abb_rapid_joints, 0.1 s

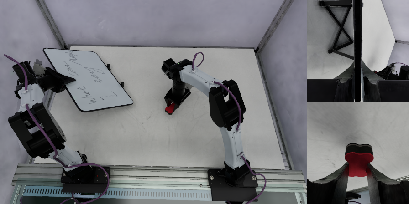R joints 33 125 101 -68 0 71, 317 -62 59, -3 -2 -100, -61 -79 4, 30. L joints 34 91 64 -22 44 -33, 381 399 180, 77 -33 -54, 35 -49 80, 5. Camera -174 14 960, 50 2 -87, 2 -100 0
T_ROB_R: MoveAbsJ [32.6,125.0,101.1,-68.2,-0.1,70.8], vmax, fine, tool0;
T_ROB_R: g_MoveTo 29.5;
T_ROB_L: MoveAbsJ [33.5,91.4,63.9,-21.6,44.5,-33.1], vmax, fine, tool0;
T_ROB_L: g_MoveTo 5.2;

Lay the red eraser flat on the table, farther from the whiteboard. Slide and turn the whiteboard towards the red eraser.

T_ROB_R: MoveAbsJ [28.7,116.2,90.8,-65.2,0.1,57.7], vmax, fine, tool0;
T_ROB_R: g_MoveTo 0.0;
T_ROB_L: MoveAbsJ [32.4,87.8,59.9,-16.8,44.0,-37.3], vmax, fine, tool0;
T_ROB_L: g_MoveTo 0.0;
